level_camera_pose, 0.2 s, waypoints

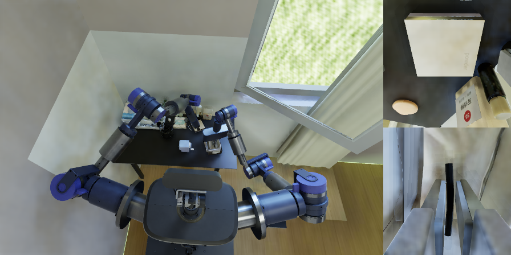R 146 1226 603, 0 100 1, 96 0 28, 7. L 32 1230 750, 24 97 9, -38 1 92, 90. Camera 1301, 0 86 50, 100 0 0
R536807401500600501596500528007 L508808438524597509462501592090

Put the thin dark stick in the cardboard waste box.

R536807401500600501596500528023 L508808437524597509462501593090
